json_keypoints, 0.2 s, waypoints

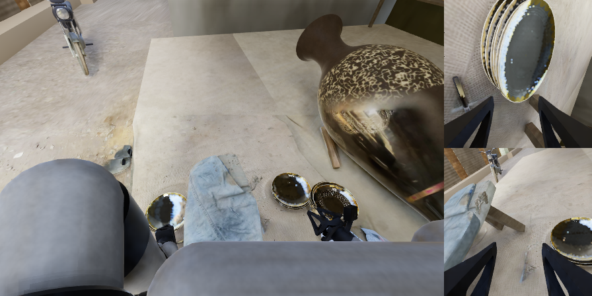R 390 -270 318, 86 46 -19, 40 -87 -30, 51. L 394 292 126, 75 15 -65, 63 15 76, 49. Base. Camera 62 61 991, 69 0 -72, 0 -100 0
{"right": {"points": [286.1, -325.9, 340.9, 375.6, -239.3, 328.6, 404.0, -301.0, 307.0]}, "left": {"points": [303.9, 273.9, 203.8, 415.4, 297.3, 152.6, 371.9, 287.3, 99.9]}, "base": [0.0, 0.0, 0.000]}

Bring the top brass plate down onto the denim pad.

{"right": {"points": [286.1, -325.9, 341.0, 375.4, -238.7, 328.9, 404.3, -301.5, 307.0]}, "left": {"points": [303.1, 275.4, 203.7, 414.9, 299.7, 153.0, 370.2, 289.4, 99.0]}, "base": [0.0, 0.1, 0.000]}
